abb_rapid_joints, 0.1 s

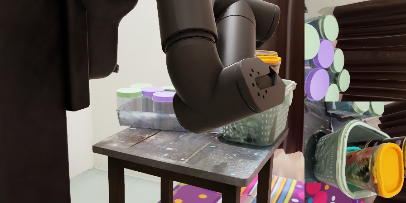R joints 26 -22 -17 -159 -57 71 -28, 372 -220 215, 80 14 -59, 16 -99 -2, 108. L joints 45 14 5 -149 12 24 -2, 374 218 222, 95 -16 -26, -17 -99 -1, 108. Camera -621 -570 405, 82 52 -23, 53 -85 0
T_ROB_R: MoveAbsJ [26.3,-21.8,-17.2,-158.9,-56.8,70.8,-27.9], vmax, fine, tool0;
T_ROB_R: g_MoveTo 108.0;
T_ROB_L: MoveAbsJ [45.1,14.1,5.4,-148.8,12.3,24.4,-1.6], vmax, fine, tool0;
T_ROB_L: g_MoveTo 108.0;

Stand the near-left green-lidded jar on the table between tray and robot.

T_ROB_R: MoveAbsJ [27.4,-22.6,-13.9,-158.7,-53.6,68.0,-27.3], vmax, fine, tool0;
T_ROB_L: MoveAbsJ [43.0,14.8,6.0,-150.5,13.3,30.5,-1.5], vmax, fine, tool0;
